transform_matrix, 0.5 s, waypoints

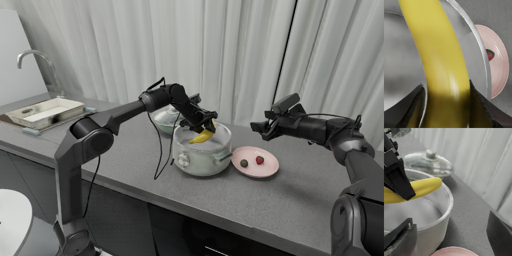R 407 -136 252, 58 78 -25, 81 -53 23, 63. L 434 42 164, 46 -43 -78, -7 -89 45, 39. Camera -156 -119 517, 81 31 -49, 36 -93 0
right matrix: -0.043 0.815 0.578 0.407 0.340 -0.532 0.775 -0.136 0.939 0.229 -0.254 0.252; gripper: 0.063
left matrix: 0.885 -0.073 0.459 0.434 0.150 -0.890 -0.431 0.042 0.440 0.450 -0.777 0.164; gripper: 0.039

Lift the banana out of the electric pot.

right matrix: -0.042 0.815 0.578 0.407 0.340 -0.532 0.775 -0.136 0.940 0.229 -0.254 0.252; gripper: 0.064
left matrix: 0.864 0.164 0.477 0.434 0.459 -0.648 -0.608 0.023 0.209 0.743 -0.635 0.209; gripper: 0.032
